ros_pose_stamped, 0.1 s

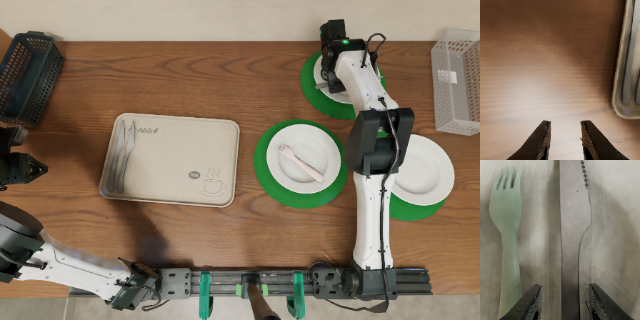R 577 -291 49, 30 -47 -83, -95 -11 -28, 32. L 267 526 121, 27 -24 -93, 0 -97 25, 23. Camera 63 34 785, 33 -1 -95, 0 -100 1
right_pose: {position: {x: 0.5771, y: -0.2912, z: 0.0493}, orientation: {x: 0.689, y: -0.665, z: 0.281, w: 0.067}}
right_gripper: {position: 0.0323}
left_pose: {position: {x: 0.2673, y: 0.5256, z: 0.1214}, orientation: {x: 0.983, y: 0.018, z: 0.135, w: 0.124}}
left_gripper: {position: 0.0231}

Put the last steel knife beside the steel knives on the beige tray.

right_pose: {position: {x: 0.5766, y: -0.2913, z: 0.0487}, orientation: {x: 0.690, y: -0.664, z: 0.279, w: 0.069}}
right_gripper: {position: 0.0328}
left_pose: {position: {x: 0.2673, y: 0.5256, z: 0.1215}, orientation: {x: 0.983, y: 0.018, z: 0.135, w: 0.124}}
left_gripper: {position: 0.0224}
